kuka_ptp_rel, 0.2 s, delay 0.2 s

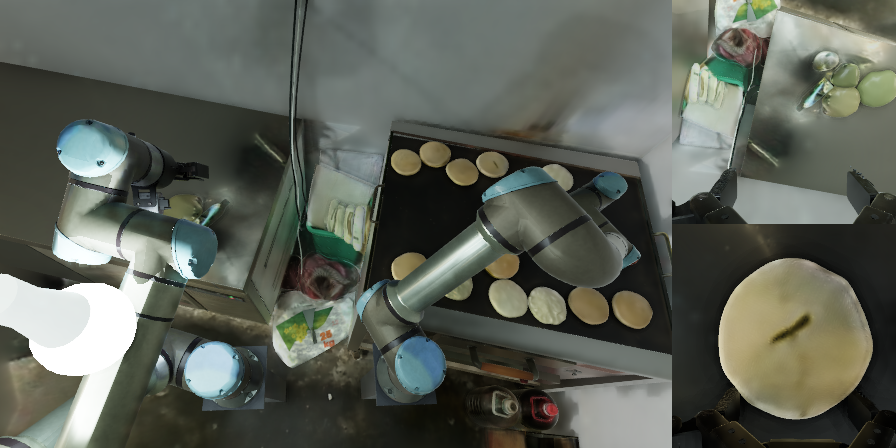R joints 27 -51 90 -128 -90 -262, 421 -768 4, 0 0 -100, 34 -94 0, 88. L joints 72 -126 112 -103 -82 -16, 375 294 434, 47 1 -88, -2 100 0, 88. Camera -84 -20 1094, 46 -3 -89, -2 -100 2

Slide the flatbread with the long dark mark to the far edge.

R: PTP_REL {A1 0.97, A2 0.39, A3 -0.80, A4 0.49, A5 0.09, A6 2.93}
R: GRIP(87.6)
